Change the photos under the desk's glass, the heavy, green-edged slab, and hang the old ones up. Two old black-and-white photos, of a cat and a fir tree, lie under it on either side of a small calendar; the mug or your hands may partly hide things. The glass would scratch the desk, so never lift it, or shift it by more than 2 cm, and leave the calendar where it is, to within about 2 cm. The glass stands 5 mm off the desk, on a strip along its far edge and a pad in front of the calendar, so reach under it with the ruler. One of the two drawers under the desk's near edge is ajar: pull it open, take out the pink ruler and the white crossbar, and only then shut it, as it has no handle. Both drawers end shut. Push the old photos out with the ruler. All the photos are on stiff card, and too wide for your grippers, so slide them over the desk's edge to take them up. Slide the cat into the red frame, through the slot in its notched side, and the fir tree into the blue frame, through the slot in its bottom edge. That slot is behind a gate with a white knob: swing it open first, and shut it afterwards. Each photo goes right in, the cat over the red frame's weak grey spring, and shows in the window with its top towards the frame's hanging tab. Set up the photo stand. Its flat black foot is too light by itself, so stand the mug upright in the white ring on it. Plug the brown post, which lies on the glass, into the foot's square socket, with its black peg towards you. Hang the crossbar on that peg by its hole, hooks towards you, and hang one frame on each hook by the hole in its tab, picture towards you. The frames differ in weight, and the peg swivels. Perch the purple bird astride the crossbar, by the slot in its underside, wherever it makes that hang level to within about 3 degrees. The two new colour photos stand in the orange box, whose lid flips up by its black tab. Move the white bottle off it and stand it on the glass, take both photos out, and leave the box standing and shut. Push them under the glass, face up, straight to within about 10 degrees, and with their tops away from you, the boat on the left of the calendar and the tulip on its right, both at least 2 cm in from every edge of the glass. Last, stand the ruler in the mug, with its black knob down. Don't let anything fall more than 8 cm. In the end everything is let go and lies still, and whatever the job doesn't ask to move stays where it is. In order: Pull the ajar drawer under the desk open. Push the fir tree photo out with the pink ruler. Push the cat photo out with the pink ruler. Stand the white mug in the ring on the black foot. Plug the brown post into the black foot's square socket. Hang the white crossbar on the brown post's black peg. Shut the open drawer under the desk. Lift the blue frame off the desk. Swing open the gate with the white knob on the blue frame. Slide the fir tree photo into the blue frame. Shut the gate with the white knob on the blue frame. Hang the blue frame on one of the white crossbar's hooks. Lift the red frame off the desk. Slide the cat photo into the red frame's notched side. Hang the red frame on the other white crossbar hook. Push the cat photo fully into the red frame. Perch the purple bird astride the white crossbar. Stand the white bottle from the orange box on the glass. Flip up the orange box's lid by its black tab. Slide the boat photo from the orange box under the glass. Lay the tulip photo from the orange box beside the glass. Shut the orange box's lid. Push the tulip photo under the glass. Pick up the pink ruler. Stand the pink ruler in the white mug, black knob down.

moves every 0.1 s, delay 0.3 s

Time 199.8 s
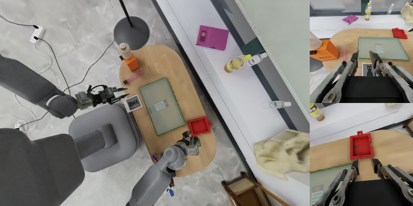C587 R566689208554583517528502404035e465614127 L461659274575558533541499409032e341578302

R530511497498501504500e536480511
R527507495497500502500
R520506496498501502500
R514507499
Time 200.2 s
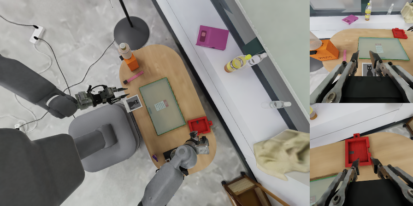C587 R577693207550585515527501404035e477609131 L461659274575558533541499409032e341578302

R512506499500500502500e519486505
R510505498e520484502
R512502495
R508503497498500501500
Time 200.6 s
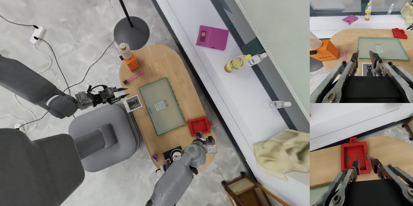C587 R584696207547587513526501403035e485604136 L461659274575558533541499409032e341578302

R506503499
R507502501e512489505
R506503499e513488503
R506502496
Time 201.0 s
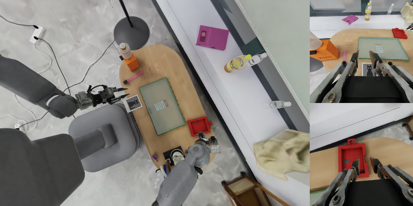C587 R588697206546588512526500403035e490600137 L461659274575558533541499409032e341578302

R502501497
hold
hold
hold
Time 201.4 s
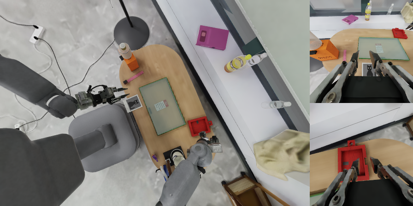C587 R590697206546588512526500403035e493597139 L461659274575558533541499409032e341578302

hold
R505509499
R509516500
R506513499
R505510500
R507510501e509492515
R506510501e509491516
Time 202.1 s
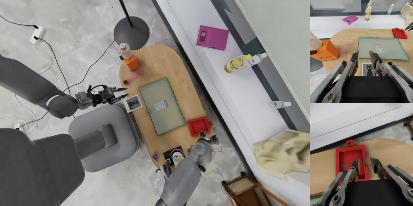C587 R592701206546588512526500403035e494597142 L461659274575558533541499409032e341578302

R505505499
R503505500
R503506501
R504506501
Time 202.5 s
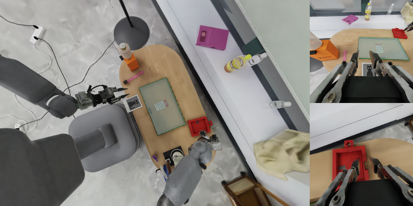C587 R594705206546588512526500403035e496595147 L461659274575558533541499409032e341578302

R504506501
R504506501
R503504501e504494512
R501501500e504495507
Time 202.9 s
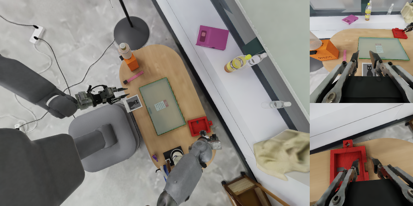C587 R595707206546588512526500403035e497594150 L461659274575558533541499409032e341578302

R502499499
hold
hold
hold
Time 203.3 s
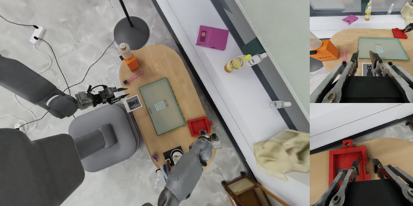C587 R596709207546588512526500403035e497593154 L461659274575558533541499409032e341578302

hold
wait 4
R500500500500500501464 L510501497500501500500
R500500500500500501464 L519502494500502500500
R500500500500500500475 L529502491499503500500
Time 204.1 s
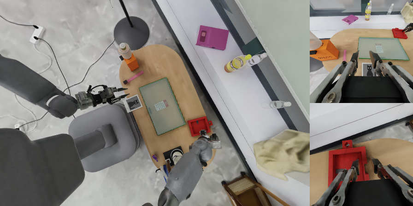C587 R596709207546588512526500403035e498592154 L461659274575558533541499409032e341579302

R499500500500500500487 L534504490
R499500500500500500487 L523501495
R499486499499500500487 L521502494500502500500
R499471498 L526504491500503501500
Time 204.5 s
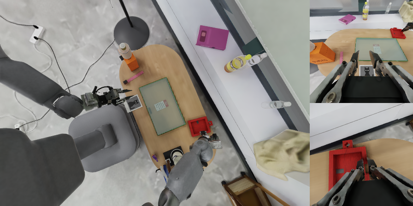C587 R596708207545588512526500403014e498592153 L469660272575559530538499408032e344584300

R501473502 L523501493
R491478510e504495478 L520502494500502500500
R479479514e502496477 L522504493500503501500
R478477517 L525502493
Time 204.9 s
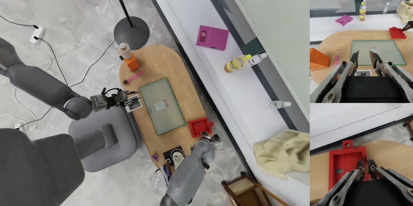C587 R596702206546588511526499403014e499592147 L479661269576559529536499407032e349592296

R475482519 L524503493500502501500e514517489
R471487520 L523504492
R468489521 L525502494500502500500
R480493514 L516501496
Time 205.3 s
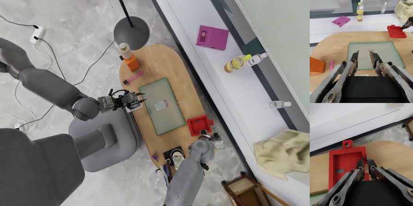C587 R589693211546588511525499403014e499591139 L487662267576560526533500406032e355598294

R481493513501501500490e501498496 L515502496500501500500
R477490514e501498496 L520504493499502501500
R471487522 L525502492499503501500
R481491515 L516501496
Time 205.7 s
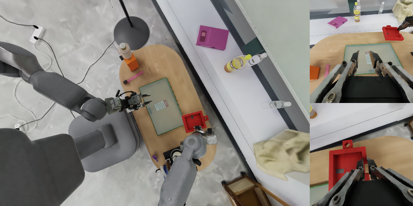C587 R579690217545588511525499403014e497593137 L495662265576560524531500405032e360603291

R479493514 L515501495
R475490514 L519504492500502501500
R469488522 L525503492
R479493516 L516502496
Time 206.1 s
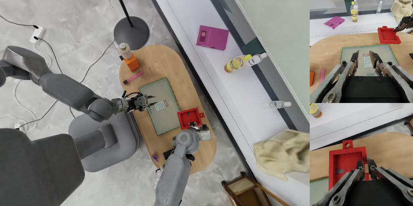C587 R570686223546588511525499403014e497593136 L503663263576561522528499404032e366607289

R480493515 L514503495500502500500
R478491513e500501504 L517506495
R473490520501500500490e500501506 L519505496500501501500
R480491515 L515504496
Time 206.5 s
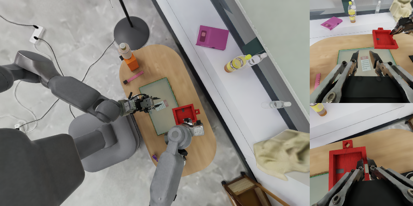C587 R561682229546588511525499403014e495595137 L510664261576561520526499404032e373610287

R484493512 L511504498e513500504
R487494509 L508506499e510498507
R487496508 L506505502
R489497506 L505505502
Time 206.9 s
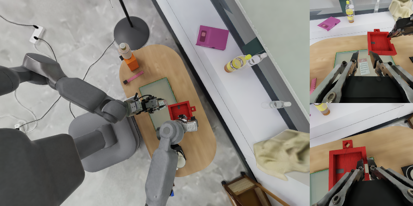C587 R553679234546588511524499403014e495595139 L516665259576562519525499403032e378612286

R491498505 L504504500
R492498504 L504503498
R492498504 L504502498
R492498504 L505502499e506498504
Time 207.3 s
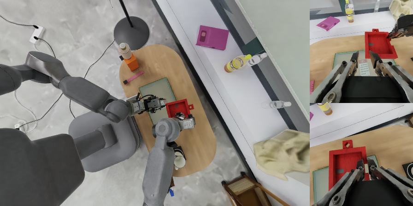C587 R549677237546588511524499403014e494596141 L518667260576562520525500403032e381611288

R493498504 L504502499e506497505
R496499502 L502502501
R498500501 L501502501
hold
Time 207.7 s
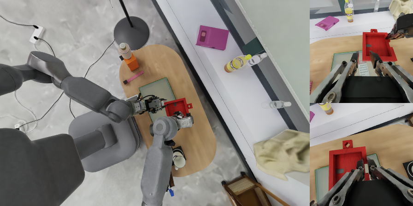C587 R546676238546588511524499403014e494597141 L519668260576562519525499403032e383611288

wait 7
L506507500500501499500
L511513502
L507511503
L507508502
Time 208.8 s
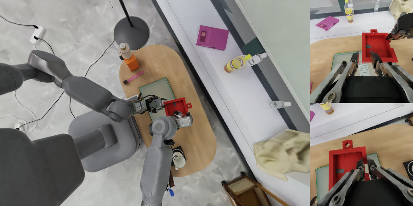C587 R546676239546588511524499403014e494597142 L520669260576562519525499403032e384611288

L509507501
L509507502
L505504502
L504504501
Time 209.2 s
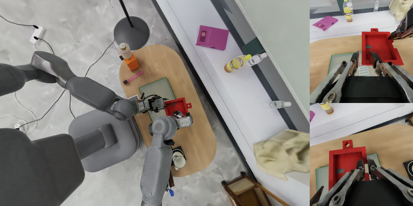C587 R546676239546588511524499403014e494597142 L524673261577561519524499403032e386611288

L506504500
L507504501
L506504501
L505504501
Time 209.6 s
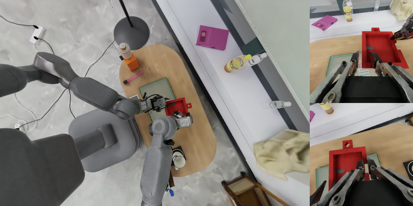C587 R546676239546588511524499403014e494597142 L526675262577561519524499403032e388612287

L503502500
hold
hold
hold
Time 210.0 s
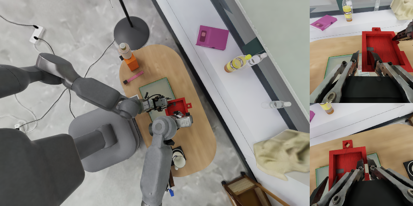C587 R546676239546588511524499403014e494597142 L528676262577561519524499403032e390612287

L501499499500500500469
L500499500500500500469
L500500500500500500478
L500500499500500500487
